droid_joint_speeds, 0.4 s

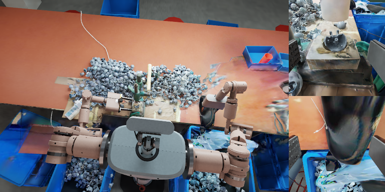R joints -54 65 90 -102 30 138 9, 424 -426 123, -1 -1 -100, -3 -100 1, 82. L joints -102 -92 84 -87 -71 93 81, 426 158 76, 8 -96 -27, -100 -8 0, 82. Camera -146 12 1259, 49 3 -87, 11 -99 2

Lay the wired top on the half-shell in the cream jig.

[0.00, 0.00, 0.00, 0.00, 0.00, 0.00, 0.00, 0.00, -0.01, 0.02, -0.04, 0.10, -0.07, 0.00, 0.08, 0.00]
